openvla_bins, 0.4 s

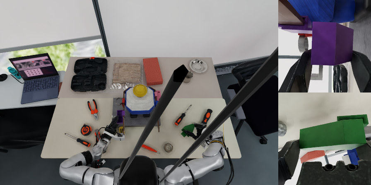R 301 214 944, -55 -9 83, -80 35 -49, 77. L -123 151 917, 44 -78 45, 0 50 87, 43. Camera 981, 0 -49 -87

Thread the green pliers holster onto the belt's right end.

117 129 114 110 98 174 111 116 148 116 130 128 128 189
